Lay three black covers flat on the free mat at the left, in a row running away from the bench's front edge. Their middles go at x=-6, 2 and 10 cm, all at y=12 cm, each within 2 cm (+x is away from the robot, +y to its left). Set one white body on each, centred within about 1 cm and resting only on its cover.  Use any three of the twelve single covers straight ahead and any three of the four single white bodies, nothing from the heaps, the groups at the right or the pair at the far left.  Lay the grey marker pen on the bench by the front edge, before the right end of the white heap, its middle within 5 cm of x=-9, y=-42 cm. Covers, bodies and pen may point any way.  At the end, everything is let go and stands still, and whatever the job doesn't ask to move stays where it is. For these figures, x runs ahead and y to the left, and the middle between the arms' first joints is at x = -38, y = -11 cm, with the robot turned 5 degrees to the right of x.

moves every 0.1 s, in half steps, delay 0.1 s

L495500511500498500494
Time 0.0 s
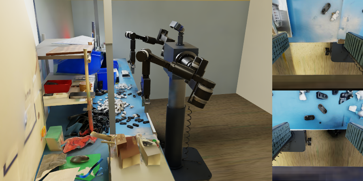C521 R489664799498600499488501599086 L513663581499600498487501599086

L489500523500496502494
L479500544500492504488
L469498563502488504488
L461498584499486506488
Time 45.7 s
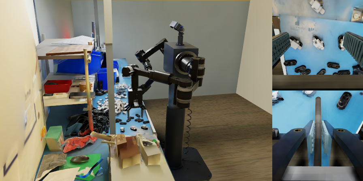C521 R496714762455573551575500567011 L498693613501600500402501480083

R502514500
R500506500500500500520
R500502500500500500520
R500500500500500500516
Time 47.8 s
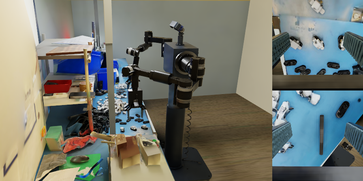C521 R488693767485598516575500566083 L498693613501600500402501480083

hold
hold
hold
hold
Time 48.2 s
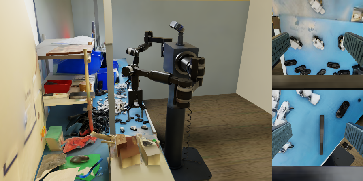C521 R488693767485598516575500566083 L498693613501600500402501480083

hold
hold
hold
hold
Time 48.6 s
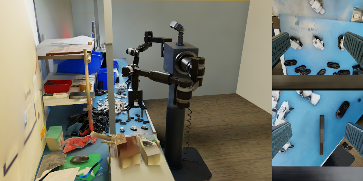C521 R488693767485598516575500566083 L498693613501600500402501480083

hold
hold
hold
hold
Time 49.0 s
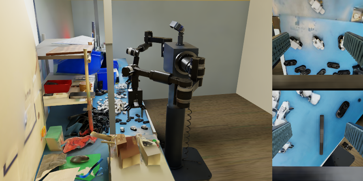C521 R488693767485598516575500566083 L498693613501600500402501480083

done
